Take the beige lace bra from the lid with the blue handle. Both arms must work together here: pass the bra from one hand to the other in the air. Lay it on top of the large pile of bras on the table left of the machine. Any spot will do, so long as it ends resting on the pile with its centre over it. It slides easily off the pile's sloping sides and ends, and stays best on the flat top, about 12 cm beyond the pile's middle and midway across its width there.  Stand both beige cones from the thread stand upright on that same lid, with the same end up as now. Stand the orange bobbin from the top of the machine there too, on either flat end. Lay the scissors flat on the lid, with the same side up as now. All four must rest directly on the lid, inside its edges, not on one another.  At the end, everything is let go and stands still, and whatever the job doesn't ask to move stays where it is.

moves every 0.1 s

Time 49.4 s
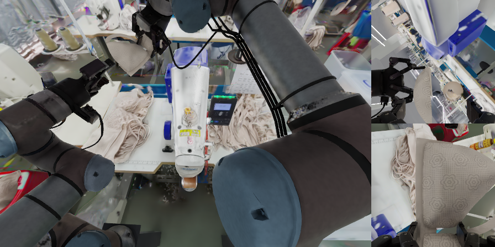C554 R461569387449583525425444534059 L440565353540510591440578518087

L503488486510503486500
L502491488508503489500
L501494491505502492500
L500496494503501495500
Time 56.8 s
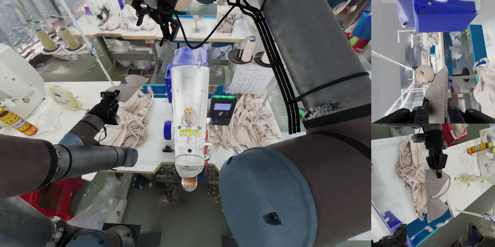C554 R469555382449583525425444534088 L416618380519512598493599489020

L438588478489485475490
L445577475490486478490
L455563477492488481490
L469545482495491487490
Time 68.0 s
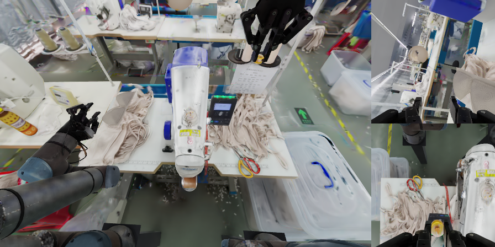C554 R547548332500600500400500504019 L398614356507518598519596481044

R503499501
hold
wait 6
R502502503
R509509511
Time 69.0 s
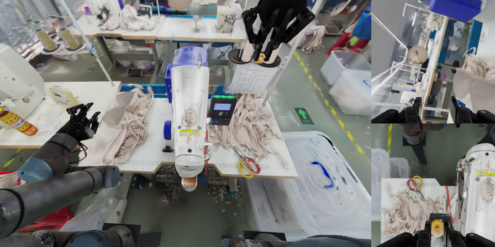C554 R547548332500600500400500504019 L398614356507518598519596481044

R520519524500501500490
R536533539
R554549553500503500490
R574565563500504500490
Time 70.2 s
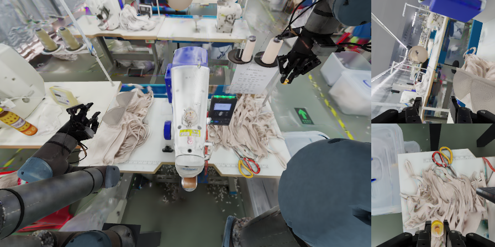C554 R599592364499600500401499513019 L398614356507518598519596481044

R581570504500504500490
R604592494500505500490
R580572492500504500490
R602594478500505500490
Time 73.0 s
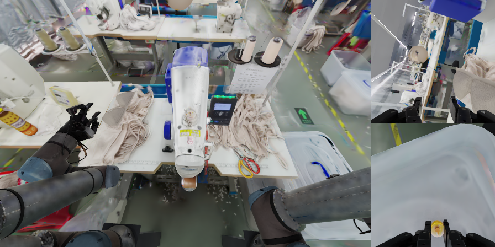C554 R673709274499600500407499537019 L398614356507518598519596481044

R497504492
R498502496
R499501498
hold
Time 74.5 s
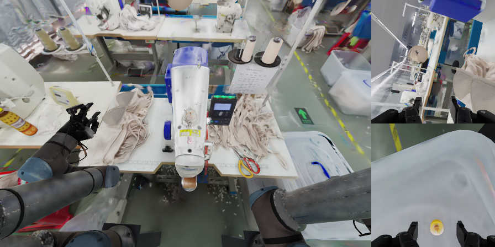C554 R672707272499600499407499538061 L398614356507518598519596481044

R501443501501500499528
R498428507502499499525
R494418513503499498514
R486417527506499498500
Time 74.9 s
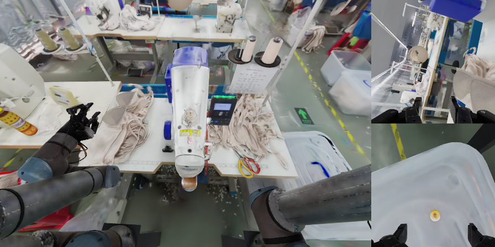C554 R672692273500600501407499538087 L398614356507518598519596481044

R480419540509498497500
R482439535508499497500
R477446544511498496500
R474450551513498496500
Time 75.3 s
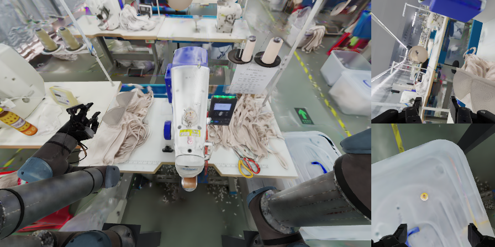C554 R667675282502600508407499537087 L398614356507518598519596481044

R469448560515498495500
R465446567516498495500
R472458553513498496500
R471458555513498496500
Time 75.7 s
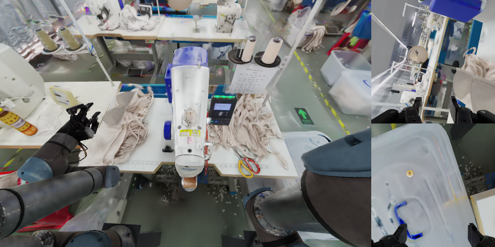C554 R660664296506598520406498535087 L398614356507518598519596481044

R470456557514498496500
R467451563515498495500
R465447568516498495500
R472458553513498496500
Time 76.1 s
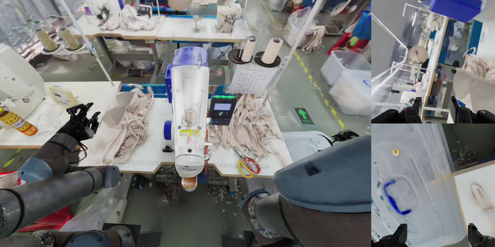C554 R652653310509595531406497534087 L398614356507518598519596481044

R472456555513498495500
R471455557514498495500
R468450563515497494500
R465446569517497494500
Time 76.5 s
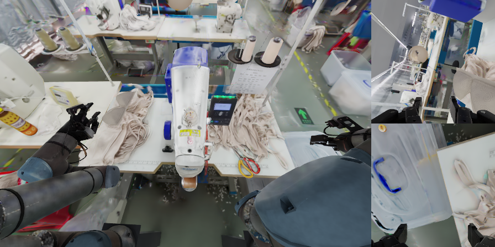C554 R645643324512590542405498532087 L398614356507518598519596481044

R472457554513498496500
R471456555514498496500
R470455557514498496500
R467450563516498495500
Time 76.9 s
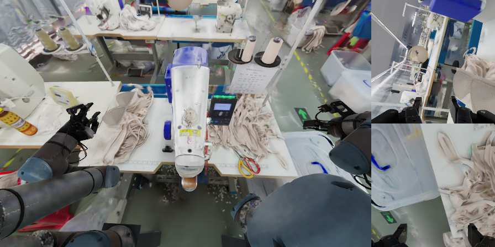C554 R638632338514584552405497530087 L398614356507518598519596481044

R464446568517497494500
R472458554513498496500
R471456555513498495500
R470455557514498495500
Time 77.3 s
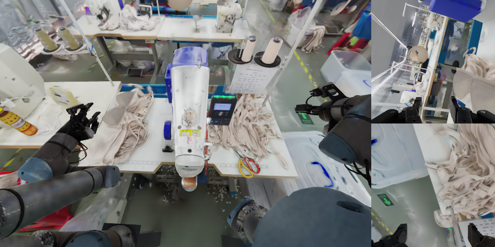C554 R631621352516577562404498528087 L398614356507518598519596481044

R467450563515498495500
R464446568517498495500
R471458554513498496500
R470457555514498496500
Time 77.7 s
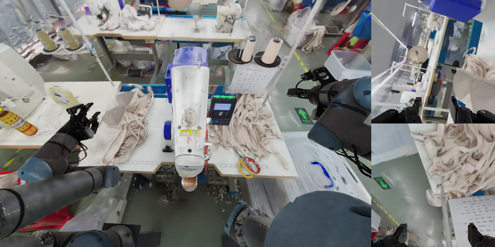C554 R623610366518568571404498527087 L398614356507518598519596481044

R470455557514498495500
R467451563515498495500
R464446568516497494500
R471458554513498496500
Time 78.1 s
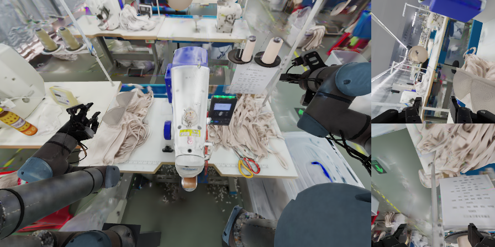C554 R616599381520558579403499525087 L398614356507518598519596481044

R470457555514498496500
R469455556514498496500
R469454558514498495500
R468453559515498495500
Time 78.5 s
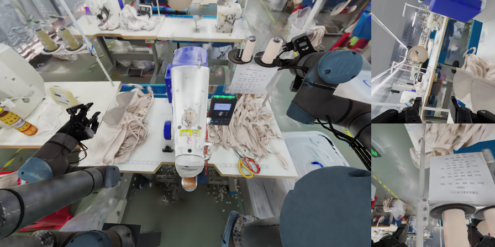C554 R609588394520548585403499523087 L398614356507518598519596481044

R471458553513498496500
R475464546511498496500
R482475532508499498500
R489484521505499498500
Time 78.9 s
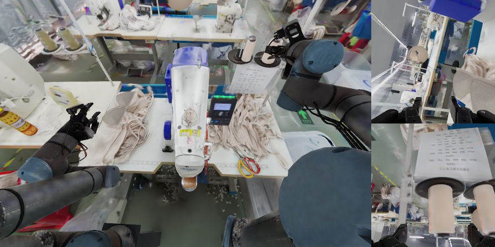C554 R603580405520539590402500522087 L398614356507518598519596481044

R494491512503499499500
R497495506
R498497503
R499498502
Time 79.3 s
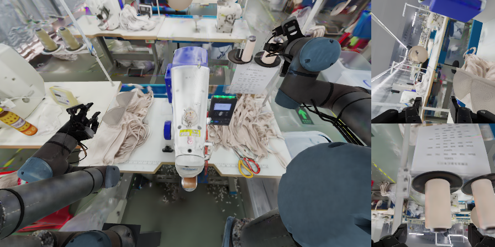C554 R602578407520537591402500521087 L398614356507518598519596481044

R499499501
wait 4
R503504512501500500500
R508512539505500499500
R513523565508500499500
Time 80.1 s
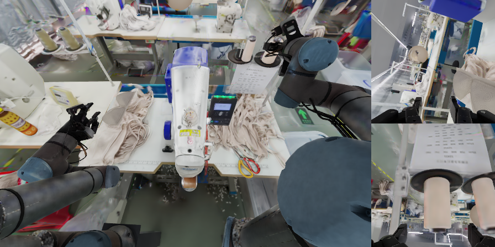C554 R602579410520536591402501521087 L398614356507518598519596481044

R513527571509500499500
R510523557507500499500
R507517537505500499500
R504510520
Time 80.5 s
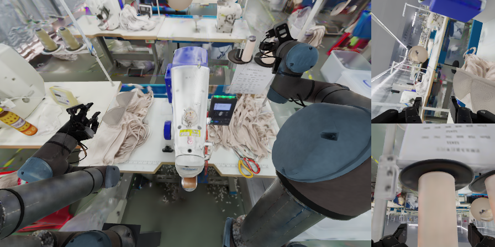C554 R604584425520530593402500521087 L398614356507518598519596481044

R502506510
R501503504
R500501502
hold
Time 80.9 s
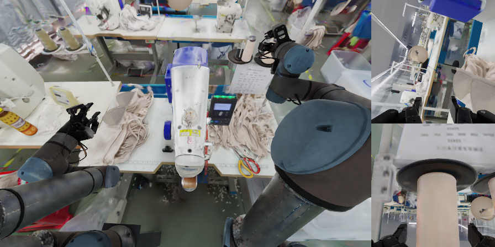C554 R605585426520529594402500521087 L398614356507518598519596481044

hold
hold
hold
hold
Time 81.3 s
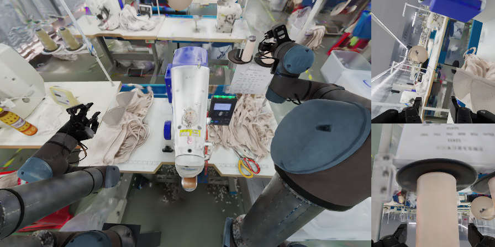C554 R605585427520529594402500521087 L398614356507518598519596481044

hold
R500500499499500500460
R500499499499500500460
R500499499500500500460
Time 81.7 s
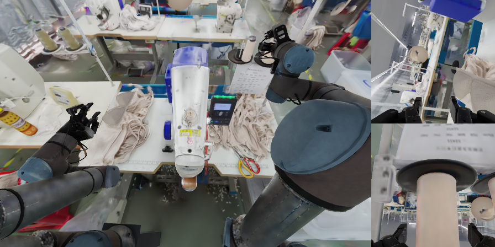C554 R605585426520529593402500521082 L398614356507518598519596481044

hold
R500499500500500500460
R501499500500500500460
R501488500500500500460
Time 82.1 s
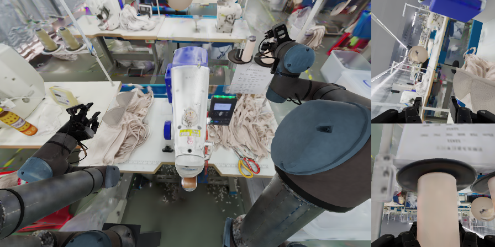C554 R605585426520530593402500521055 L398614356507518598519596481044

R501477500500500500460
R501459501500500500460
R500444501
R502432494
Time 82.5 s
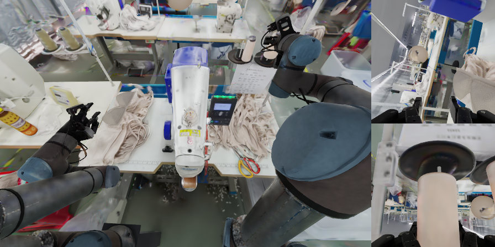C554 R605577426520530593402500521055 L398614356507518598519596481044

R503423488
R508425469
R512429453
R515435440
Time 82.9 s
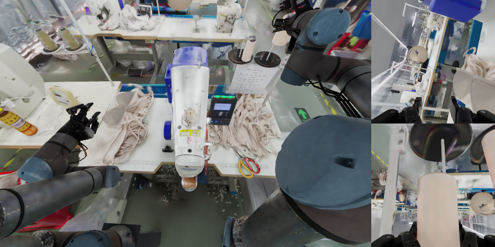C554 R607559420520529593402500521055 L398614356507518598519596481044

R517439432
R513457446
R514458444
R514458442
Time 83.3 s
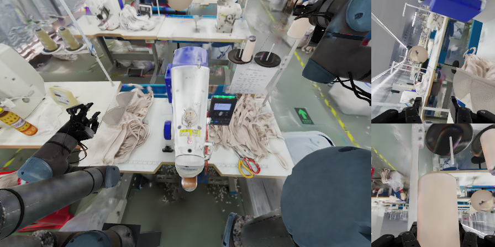C554 R610546406520529593402500521055 L398614356507518598519596481044

R515457441
R515456440
R513461447
R511467454
